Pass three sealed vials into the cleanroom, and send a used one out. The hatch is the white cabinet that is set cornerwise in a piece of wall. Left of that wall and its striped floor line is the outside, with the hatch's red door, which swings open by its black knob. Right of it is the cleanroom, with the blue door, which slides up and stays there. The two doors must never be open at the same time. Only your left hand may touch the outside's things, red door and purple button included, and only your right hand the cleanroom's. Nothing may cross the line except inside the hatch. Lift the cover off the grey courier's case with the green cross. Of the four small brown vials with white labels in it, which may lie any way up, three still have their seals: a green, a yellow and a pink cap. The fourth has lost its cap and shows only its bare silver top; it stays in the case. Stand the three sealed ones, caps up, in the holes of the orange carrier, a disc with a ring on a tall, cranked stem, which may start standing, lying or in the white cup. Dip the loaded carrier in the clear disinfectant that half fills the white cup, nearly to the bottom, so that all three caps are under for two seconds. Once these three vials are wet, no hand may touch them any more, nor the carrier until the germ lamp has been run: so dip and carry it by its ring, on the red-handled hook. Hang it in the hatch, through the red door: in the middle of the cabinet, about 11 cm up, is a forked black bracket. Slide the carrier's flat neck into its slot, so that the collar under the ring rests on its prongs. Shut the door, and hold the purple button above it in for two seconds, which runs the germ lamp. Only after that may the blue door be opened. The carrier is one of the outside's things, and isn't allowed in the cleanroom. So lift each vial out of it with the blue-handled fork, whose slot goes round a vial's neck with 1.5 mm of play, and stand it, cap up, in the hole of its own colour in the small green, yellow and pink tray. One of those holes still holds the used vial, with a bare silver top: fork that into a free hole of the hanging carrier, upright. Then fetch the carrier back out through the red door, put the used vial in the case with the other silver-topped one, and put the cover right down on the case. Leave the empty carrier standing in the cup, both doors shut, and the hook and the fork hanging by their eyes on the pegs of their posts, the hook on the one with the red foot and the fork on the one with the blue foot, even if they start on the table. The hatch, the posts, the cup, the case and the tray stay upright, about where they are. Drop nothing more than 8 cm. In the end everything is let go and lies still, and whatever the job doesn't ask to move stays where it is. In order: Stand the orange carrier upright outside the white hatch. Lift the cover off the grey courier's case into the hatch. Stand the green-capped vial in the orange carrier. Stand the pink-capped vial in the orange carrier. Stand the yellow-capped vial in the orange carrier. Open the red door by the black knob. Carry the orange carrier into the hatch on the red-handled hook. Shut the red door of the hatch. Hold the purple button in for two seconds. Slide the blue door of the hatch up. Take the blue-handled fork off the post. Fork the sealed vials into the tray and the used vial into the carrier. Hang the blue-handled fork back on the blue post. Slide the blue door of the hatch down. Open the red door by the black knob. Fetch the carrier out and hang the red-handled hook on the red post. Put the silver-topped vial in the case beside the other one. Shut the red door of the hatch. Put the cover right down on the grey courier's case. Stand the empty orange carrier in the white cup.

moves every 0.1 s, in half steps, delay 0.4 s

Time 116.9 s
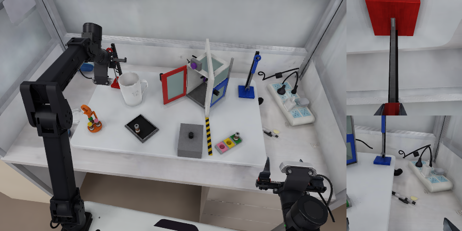C551 R580656326520512597596480482088 L431642437511579561401501516012

L491470475507534525490
L491486473505536528490
L492490467505538530490
L492490465507538529490
L492490465507538529490
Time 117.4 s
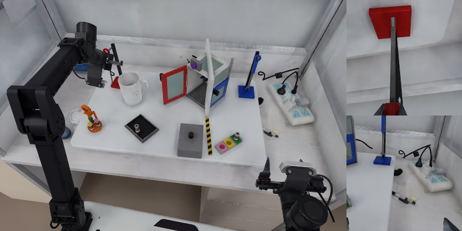C551 R580656326520512597596480482088 L430636429511579561405491529012

L490490465509538529490
L490492465509538529490
L490492467509538529490
L490492467510538531490
L490492467512538530490
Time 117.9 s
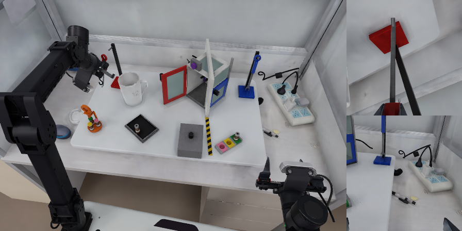C551 R580656326520512597596480482088 L428636419510580559421471554012

L490492465511538528490
L490492467511538528490
L488492468512538530490
L488492466512538530490
L488494466512538530490
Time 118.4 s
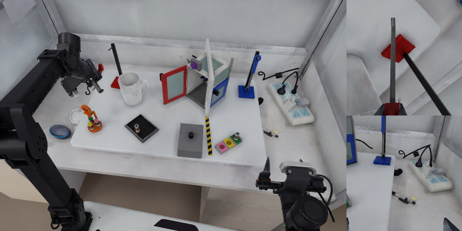C551 R580656326520512597596480482088 L426636410510580559444455570012

L490494465511538528490
L490494467509538529490
L490494465512538530490
L489496463510538531490
L489496463509538529490
